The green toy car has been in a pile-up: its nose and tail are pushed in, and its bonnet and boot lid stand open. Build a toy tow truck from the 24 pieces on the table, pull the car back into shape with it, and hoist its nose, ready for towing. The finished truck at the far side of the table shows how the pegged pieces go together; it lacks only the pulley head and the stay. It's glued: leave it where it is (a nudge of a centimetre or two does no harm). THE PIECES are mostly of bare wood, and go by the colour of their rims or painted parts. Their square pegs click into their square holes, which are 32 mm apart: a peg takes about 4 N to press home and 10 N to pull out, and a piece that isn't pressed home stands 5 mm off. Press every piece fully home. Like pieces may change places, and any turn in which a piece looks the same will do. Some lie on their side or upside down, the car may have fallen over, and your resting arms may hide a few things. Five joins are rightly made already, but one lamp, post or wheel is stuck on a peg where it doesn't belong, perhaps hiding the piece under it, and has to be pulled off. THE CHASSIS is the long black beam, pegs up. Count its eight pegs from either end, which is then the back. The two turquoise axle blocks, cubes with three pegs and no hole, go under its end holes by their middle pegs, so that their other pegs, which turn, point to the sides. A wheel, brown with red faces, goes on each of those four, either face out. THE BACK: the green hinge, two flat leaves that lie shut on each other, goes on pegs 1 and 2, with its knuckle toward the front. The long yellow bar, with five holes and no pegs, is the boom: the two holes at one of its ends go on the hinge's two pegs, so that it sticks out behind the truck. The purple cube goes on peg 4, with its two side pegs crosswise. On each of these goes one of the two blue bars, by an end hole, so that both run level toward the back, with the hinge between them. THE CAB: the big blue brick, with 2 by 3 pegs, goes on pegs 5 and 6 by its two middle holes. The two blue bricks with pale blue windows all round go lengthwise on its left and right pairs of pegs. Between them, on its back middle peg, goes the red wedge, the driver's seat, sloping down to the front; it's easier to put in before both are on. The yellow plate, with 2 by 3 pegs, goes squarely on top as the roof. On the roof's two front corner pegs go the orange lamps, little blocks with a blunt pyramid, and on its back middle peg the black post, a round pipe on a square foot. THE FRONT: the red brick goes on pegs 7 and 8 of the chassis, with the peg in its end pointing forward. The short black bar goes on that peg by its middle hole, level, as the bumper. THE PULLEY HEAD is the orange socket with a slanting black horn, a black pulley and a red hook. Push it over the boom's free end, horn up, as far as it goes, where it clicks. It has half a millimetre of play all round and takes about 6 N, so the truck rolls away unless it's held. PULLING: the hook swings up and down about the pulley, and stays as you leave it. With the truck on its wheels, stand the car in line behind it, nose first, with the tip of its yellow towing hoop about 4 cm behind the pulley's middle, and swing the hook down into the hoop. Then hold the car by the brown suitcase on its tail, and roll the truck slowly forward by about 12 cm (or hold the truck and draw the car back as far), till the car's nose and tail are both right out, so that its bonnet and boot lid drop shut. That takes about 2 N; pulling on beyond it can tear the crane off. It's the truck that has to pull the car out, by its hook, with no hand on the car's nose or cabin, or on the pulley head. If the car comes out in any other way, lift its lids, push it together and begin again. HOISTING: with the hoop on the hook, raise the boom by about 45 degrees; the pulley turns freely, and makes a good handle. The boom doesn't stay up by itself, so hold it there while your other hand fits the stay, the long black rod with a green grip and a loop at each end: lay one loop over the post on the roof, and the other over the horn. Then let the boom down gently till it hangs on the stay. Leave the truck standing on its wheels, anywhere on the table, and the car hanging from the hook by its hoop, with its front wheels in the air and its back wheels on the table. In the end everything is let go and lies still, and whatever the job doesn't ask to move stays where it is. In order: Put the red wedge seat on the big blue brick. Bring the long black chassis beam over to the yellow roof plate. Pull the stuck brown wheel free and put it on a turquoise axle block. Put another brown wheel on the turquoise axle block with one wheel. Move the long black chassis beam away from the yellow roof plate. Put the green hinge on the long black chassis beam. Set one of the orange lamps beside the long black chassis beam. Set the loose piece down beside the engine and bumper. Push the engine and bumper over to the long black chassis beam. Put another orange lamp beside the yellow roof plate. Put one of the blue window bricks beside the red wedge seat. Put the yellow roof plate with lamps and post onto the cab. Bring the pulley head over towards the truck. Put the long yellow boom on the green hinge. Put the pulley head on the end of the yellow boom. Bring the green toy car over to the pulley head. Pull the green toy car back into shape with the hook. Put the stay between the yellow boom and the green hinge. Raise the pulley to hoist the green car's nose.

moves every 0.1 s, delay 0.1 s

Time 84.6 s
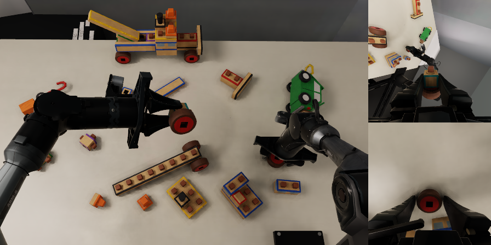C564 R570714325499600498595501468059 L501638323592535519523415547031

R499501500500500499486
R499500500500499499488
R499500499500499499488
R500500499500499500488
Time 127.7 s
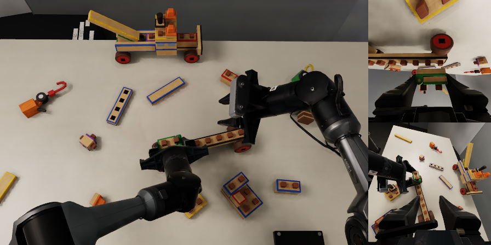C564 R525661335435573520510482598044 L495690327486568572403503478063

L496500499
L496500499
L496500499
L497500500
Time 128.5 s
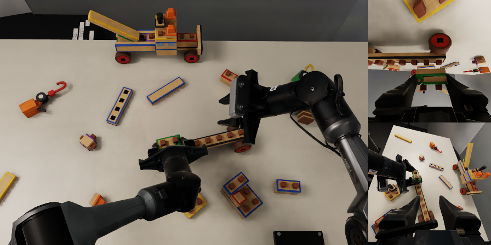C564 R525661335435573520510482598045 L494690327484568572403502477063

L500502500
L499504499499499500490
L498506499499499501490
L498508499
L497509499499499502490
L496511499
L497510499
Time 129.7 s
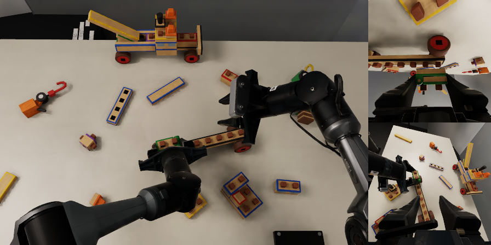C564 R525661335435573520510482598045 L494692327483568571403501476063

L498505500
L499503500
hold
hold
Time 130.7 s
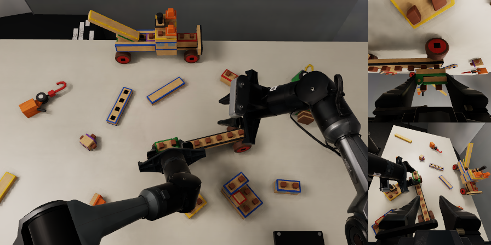C564 R525661335435573520510482598045 L493694327482568571403499476063

L503499501
L502499501
L502499501
L503499500
L502499500
L502499500
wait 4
L500501500
L500503501
L500503501
L499502500
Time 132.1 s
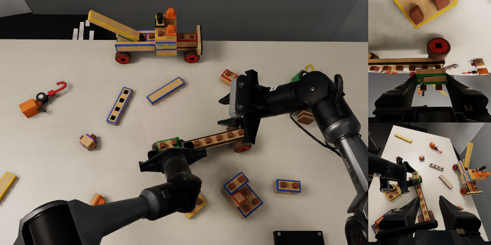C564 R525661335435573520510482598045 L494694327483568571403500476063

hold
L499502500
L499502500
L499502499
L499502499
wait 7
L499500499
L499499499501499501490
L499498499
L498497499
L498497499
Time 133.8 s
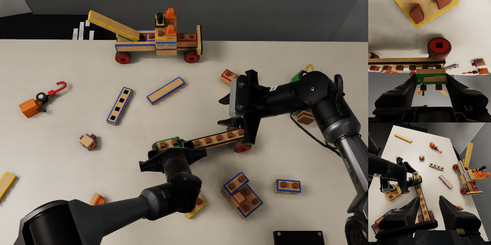C564 R525661335435573520510482598045 L494694327483568571403501476063

L498497500
L498497500
L498497500
L498497500
L498497500
L499497500
L499498500
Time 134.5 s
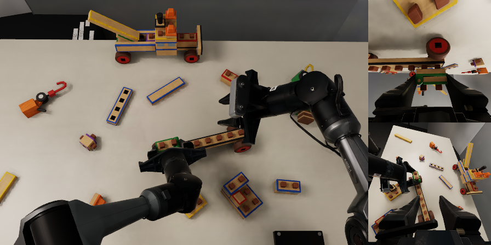C564 R525661335435573520510482598045 L493694327482568571403499475063

L500498500
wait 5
L501499500
hold
L502499499
hold
hold
hold
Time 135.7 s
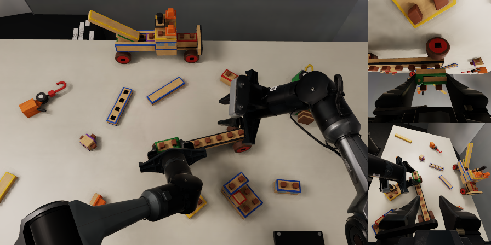C564 R525661335435573520510482598045 L493693327481567572403499475063

hold
L500501500
L500503500499500500490
L499505500499501501490
L499506500
L500506500
L500506500
L500506500
L499505500
L500505500
L500505500
L500504500
L500502500
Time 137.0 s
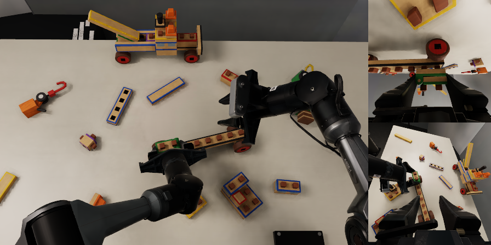C564 R525661335435573520510482598045 L493694327481568571403498476063

hold
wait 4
L496513496497500501490
L493526492494499503490
L491535489493499505490
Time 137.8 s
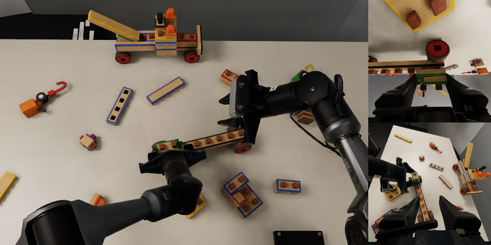C564 R525661335435573520510482598045 L493695326482568571403498477063

L488544486491498506490
L488541487491498506490
L489535488492499505490
L488535487491499506490
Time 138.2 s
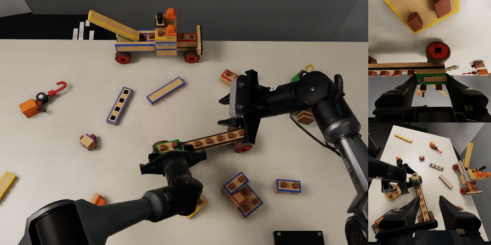C564 R525661335435573520510482598045 L494697326482567572403499476063

L488535487491499506490
L493520493495500504490
L497505498498500502490
L498501500499500501490
L499498501500500501490
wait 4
L499500500499500500514
L500500501500500500506
hold
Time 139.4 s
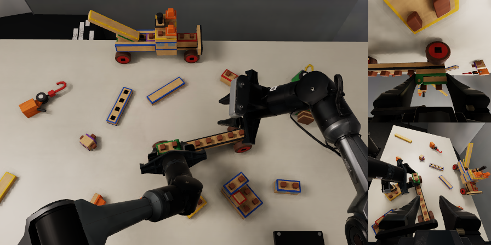C564 R525661335435573520510482598045 L494697327482567572403499477069

hold
L500487498
L501474496
L493462490496496498500
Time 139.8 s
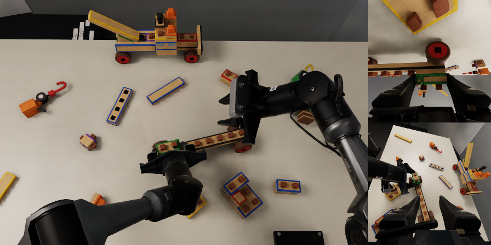C564 R525661335435573520510482598045 L494696326482568571403498477069

L484454484492493497500
L470473471481487494500
L460494461472483492500
L461514451466481488477
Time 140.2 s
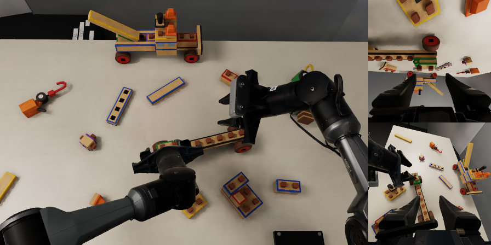C564 R525661335435573520510482598045 L489685321481577561405501469069

L468524445464482486477
L478529444466482484489
L486530446469483483500
L495529457476485484500
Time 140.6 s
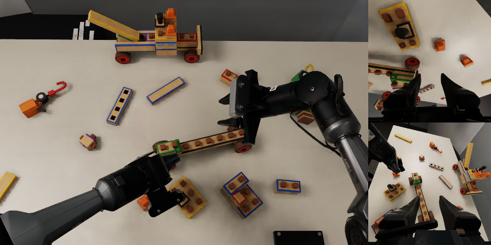C564 R525661335435573520510482598045 L478692304485596523414499449047

L501528467482487485500
L503526481491492490500
L503525491497495494500
L503516497500498497500
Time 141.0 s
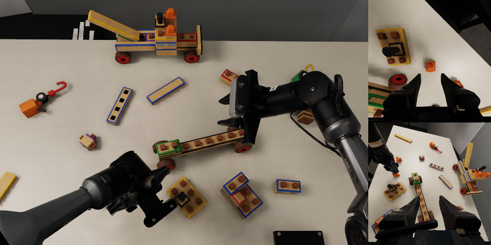C564 R525661335435573520510482598045 L477701294497600503421499439047

L502509499
L501504499
L500503498
L500503498
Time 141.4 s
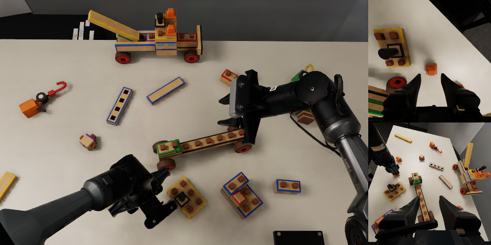C564 R525661335435573520510482598045 L478704294499600503421501439047

L500502498
hold
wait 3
L500509500499499500500
L500518500
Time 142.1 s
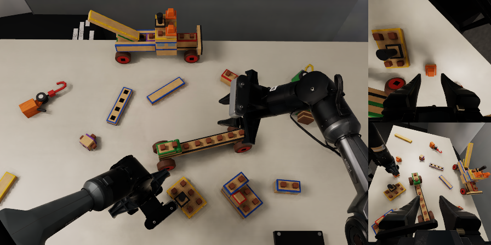C564 R525661335435573520510482598045 L478705294499600503421501438047

L500523500
L500523501
L500516501
L500511501
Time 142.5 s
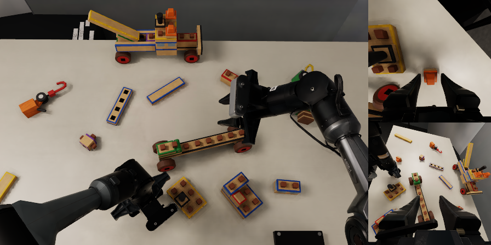C564 R525661335435573520510482598045 L478712293498600501422500438047

L501505501
L500502501
L500500501500500500471
L500500500500500500471
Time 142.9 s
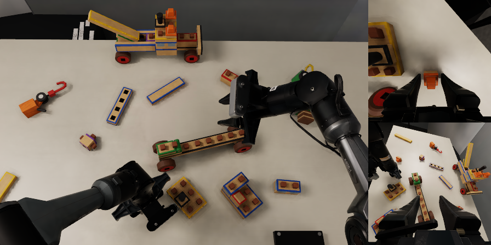C564 R525661335435573520510482598045 L478714293499600502422500437040

L500500500500500500485
L500500500500500500488
L500500500500500500488
L500500500500500500488
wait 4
L501488501
L502476502
L518466512500499499490
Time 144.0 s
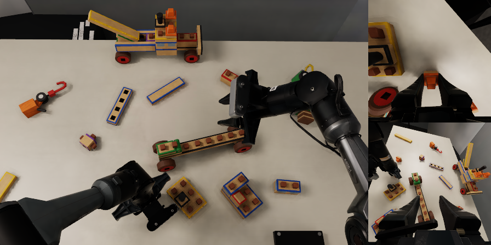C564 R525661335435573520510482598045 L478713294499600502422500437031

L532462521
L544466527501498500490
L547474527
L544483522499498501490
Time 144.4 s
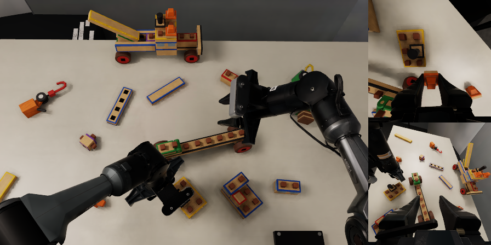C564 R525661335435573520510482598045 L489702302501600503423503436031

L539489518
L524502510
L511513503
L503511500
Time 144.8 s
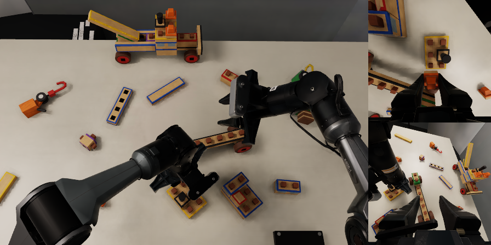C564 R525661335435573520510482598045 L501701308500600502424502435031

L502505500
hold
L502498500
L501498500
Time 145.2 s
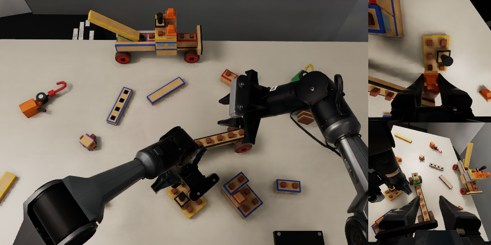C564 R525661335435573520510482598045 L501704308499600501424500435031

L501498500
L501498500
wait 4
L502502499
L505505497
L506508495
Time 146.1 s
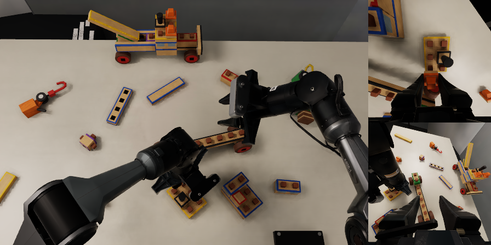C564 R525661335435573520510482598045 L502704307499600501424500435031

L505510494500500499490
L502509496
L501507498
L500505499
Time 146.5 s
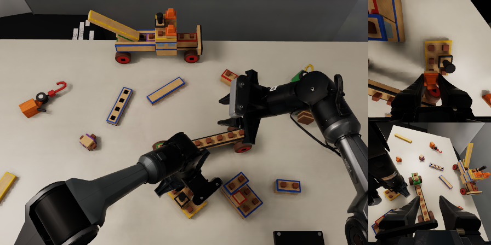C564 R525661335435573520510482598045 L504705306501600503424502435031

L500504498
L500504498
L499504498
L499503499
L500502499
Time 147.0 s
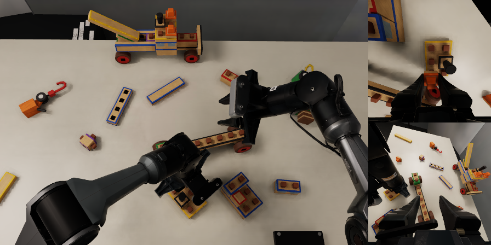C564 R525661335435573520510482598045 L504706306501600503424502435031

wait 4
L500501500
L500502499
L500502499
hold
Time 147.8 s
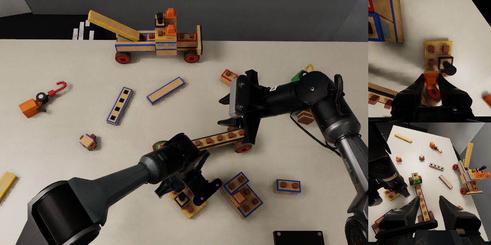C564 R525661335435573520510482598045 L504706306500600502424502435031

hold
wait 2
L499503499
L499505499
L500504499
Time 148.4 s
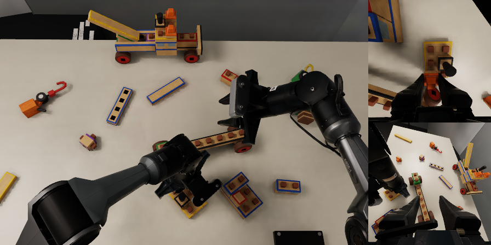C564 R525661335435573520510482598045 L504707305500600502424502435031

hold
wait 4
L499500499
L496509496499500502490
L492518494497500504490
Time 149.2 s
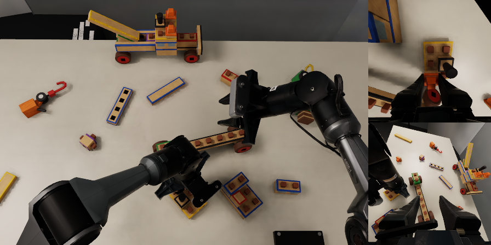C564 R525661335435573520510482598045 L503708305500600502424501435031

L490523492496500505490
L487528491495500507490
L488524491496500506490
L488523491496500506490
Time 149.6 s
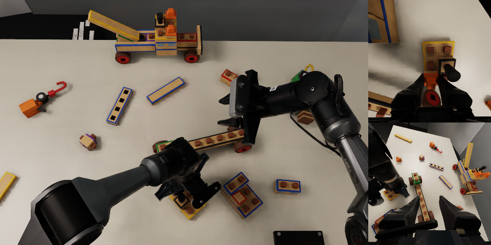C564 R525661335435573520510482598045 L503710305500600502424501435031

L489522492496500506490
L489522492496500506490
L494513496498500503490
L499503500500500501490
L501501501500500500490
L501499502501500500490
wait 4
L500500500500500500514
L500501499500500501506
L499487499
L498473500
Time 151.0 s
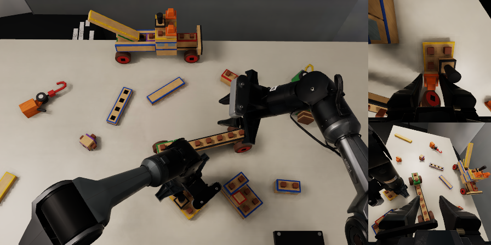C564 R525661335435573520510482598045 L504710304500600502424501435038

L482459495502499501500
L465451488502499502500
L442457486504497505521
L426468487506495508521
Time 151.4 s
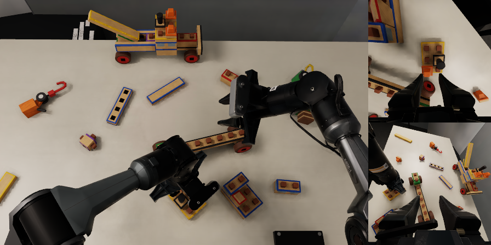C564 R525661335435573520510482598045 L499698302500600504425503434042

L416481502509492512511
L414488515512490515500
L414492526514489518500
L415493531515489519500
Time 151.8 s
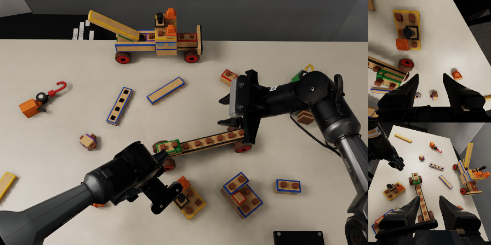C564 R525661335435573520510482598045 L474692303488598514430501428057

L420494538515489519500
L424496545515490519500
L445504554513493515500
L464514560509496511500
